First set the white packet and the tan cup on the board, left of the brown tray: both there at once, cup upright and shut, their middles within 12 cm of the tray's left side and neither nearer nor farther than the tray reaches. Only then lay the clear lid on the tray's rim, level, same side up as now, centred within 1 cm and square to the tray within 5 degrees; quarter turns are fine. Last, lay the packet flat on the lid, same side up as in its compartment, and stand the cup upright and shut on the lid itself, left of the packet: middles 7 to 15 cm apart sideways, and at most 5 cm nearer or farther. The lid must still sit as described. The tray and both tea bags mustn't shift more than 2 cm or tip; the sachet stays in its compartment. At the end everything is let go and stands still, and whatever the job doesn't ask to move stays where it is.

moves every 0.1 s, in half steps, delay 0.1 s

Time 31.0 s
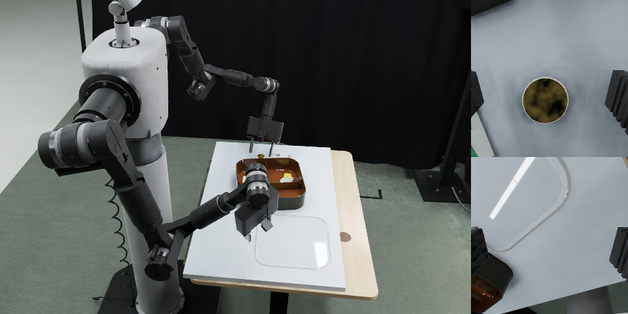C534 R516755520505597526426521436080e450743497 L526779665484589458406499533080e469726743

L544426405500478504500
Re505500473 L549438394500474504500
Re505500471 L552460384498472504500
R499500494 L552480380498472504500
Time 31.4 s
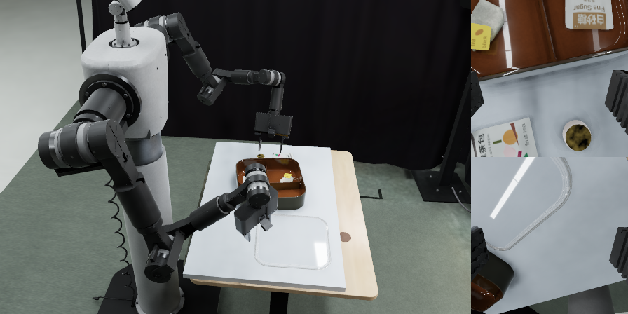C534 R516755520505596526426521436080e450743495 L535766647489589456401495514080e480727731

L552492378499472506500e542522383
L550494378501472506500e537518377
L549494374499470506500
Re505498473 L549494374499472506500
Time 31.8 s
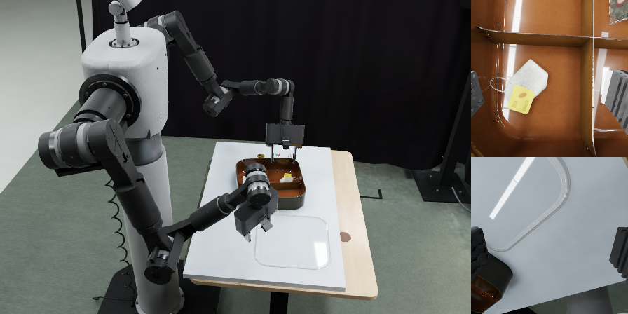C534 R516755520505597526426521436080e450743493 L546765624495589455401490491080e489730709

Re505498471 L549496376501472506500
L550494378501470506500
R505522506 L548502378499470508500
R507544511 L548510378499472508500e520474381
